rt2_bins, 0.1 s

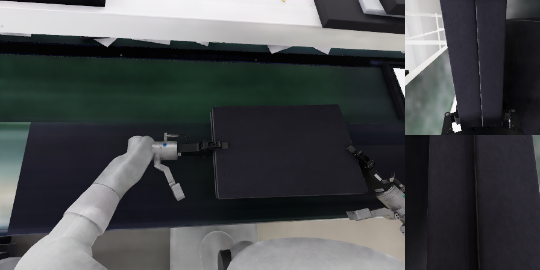R 300 -325 153, 82 56 -10, 6 9 99, 51. L 334 64 123, 0 -100 7, -5 -7 -100, 51. Camera 157 198 753, 33 -12 -94, -5 -99 11

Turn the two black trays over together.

0 128 128 126 128 128 128 221 128 127 126 128 128 128 217
